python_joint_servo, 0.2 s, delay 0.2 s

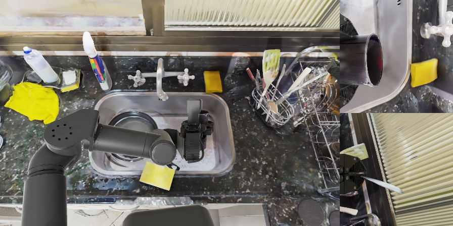R joints 39 -74 -82 -109 -124 54 -22, 486 -466 543, 93 18 -33, 6 -94 -33, 3. L joints -89 12 -106 -108 133 -14 68, 469 -138 207, 60 -25 -76, -16 -97 20, 73. Camera 124 -2 1015, 44 -2 -90, -2 -100 1
right.servo_j([0.683, -1.295, -1.424, -1.900, -2.165, 0.951, -0.389])
right.gripper.move(0.003)
left.servo_j([-1.556, 0.217, -1.852, -1.878, 2.326, -0.238, 1.180])
left.gripper.move(0.073)

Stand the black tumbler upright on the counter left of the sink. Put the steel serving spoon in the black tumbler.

right.servo_j([0.683, -1.465, -1.433, -1.818, -2.233, 0.974, -0.415])
right.gripper.move(0.000)
left.servo_j([-1.537, 0.298, -1.866, -1.955, 2.102, -0.229, 1.096])
left.gripper.move(0.050)
